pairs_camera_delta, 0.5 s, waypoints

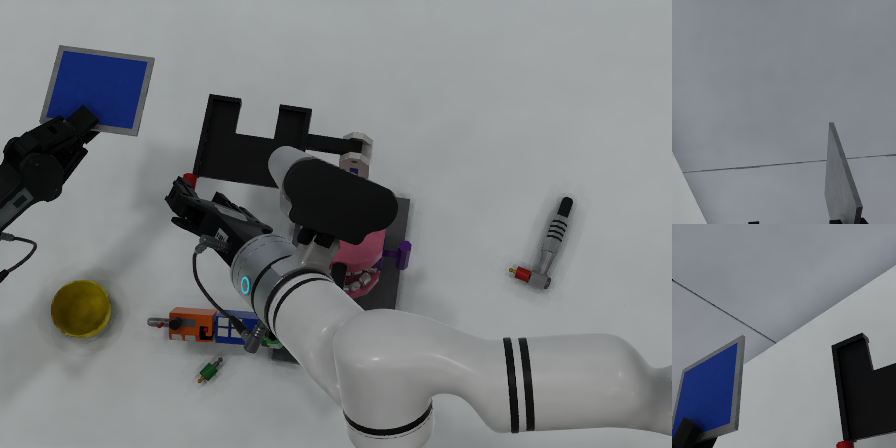R -119 -22 906, -46 -39 80, 75 31 58, 29. L -211 -85 868, 69 -68 24, 0 -33 -94, 3. Camera 1029, 0 -33 -94

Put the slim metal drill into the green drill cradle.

R: position x=+86 y=+30 z=-20 rotation rx=-1.1 ry=+7.8 rz=-12.9 grip=+1 | L: position x=+1 y=+0 z=+0 rotation rx=+0.0 ry=+0.1 rz=+0.2 grip=-3
